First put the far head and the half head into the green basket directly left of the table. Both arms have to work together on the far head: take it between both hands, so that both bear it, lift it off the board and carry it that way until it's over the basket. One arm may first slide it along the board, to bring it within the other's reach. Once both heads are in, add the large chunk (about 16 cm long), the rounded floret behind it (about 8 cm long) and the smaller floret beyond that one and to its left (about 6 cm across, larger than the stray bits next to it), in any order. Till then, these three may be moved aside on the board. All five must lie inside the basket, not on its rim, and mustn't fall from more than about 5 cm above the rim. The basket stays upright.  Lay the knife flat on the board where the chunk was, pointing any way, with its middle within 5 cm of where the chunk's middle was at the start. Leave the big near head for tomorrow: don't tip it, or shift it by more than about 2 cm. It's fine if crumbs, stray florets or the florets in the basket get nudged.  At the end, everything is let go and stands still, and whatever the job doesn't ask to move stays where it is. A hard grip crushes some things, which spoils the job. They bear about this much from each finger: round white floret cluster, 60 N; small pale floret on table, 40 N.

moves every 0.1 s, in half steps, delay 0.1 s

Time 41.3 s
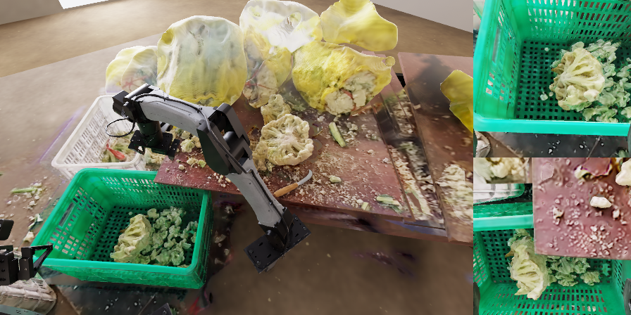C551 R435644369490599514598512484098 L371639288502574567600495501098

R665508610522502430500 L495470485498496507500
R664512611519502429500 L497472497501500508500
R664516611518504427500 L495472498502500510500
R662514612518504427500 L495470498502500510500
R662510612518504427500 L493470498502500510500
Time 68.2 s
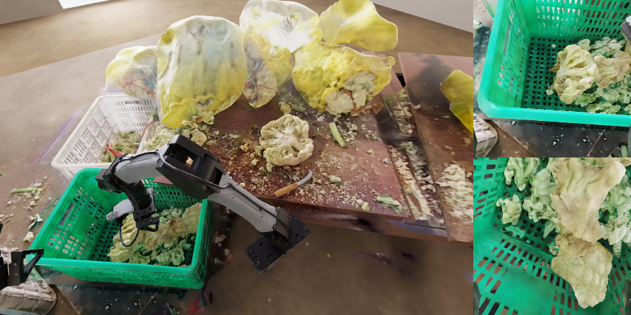C551 R426680327506599484462517591098 L370635285499575566600499504098

R520330514500512500500
R541318513501522497500
R581348519499552492500
R605380532500578489500
R628424541500602487500
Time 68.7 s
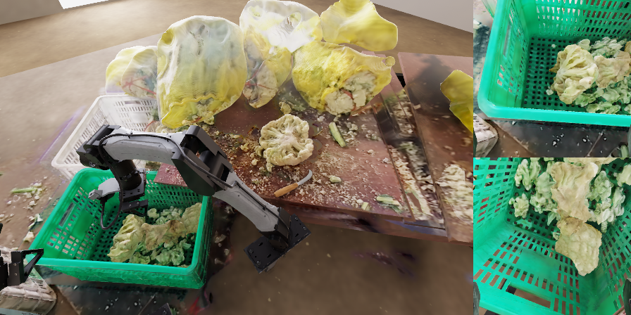C551 R429653330502599485474515595098 L370635285499575566600499504098

R626454544500614487500
R618470544504620492500
R602474548508624497500
R599474549509624501500
R597472552511626500500
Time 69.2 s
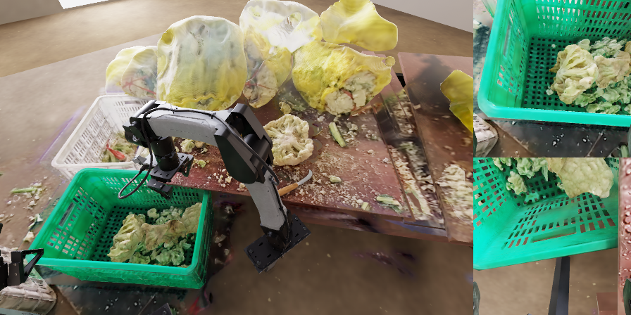C551 R456644338503599484544513589098 L370635285499575566600499504098

R602480548510624498500
R609488542512624498500
R620502533511624496489
R627510526511622496489
R630518525512622493484
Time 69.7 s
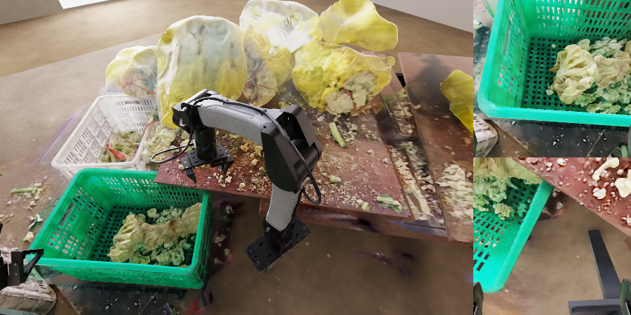C551 R480642344497599488595507531090 L370635285499575566600499504098

R633524522514622493490
R635528521514620491486
R639528520514620491491
R640528522513616489486
R644532520513614489490
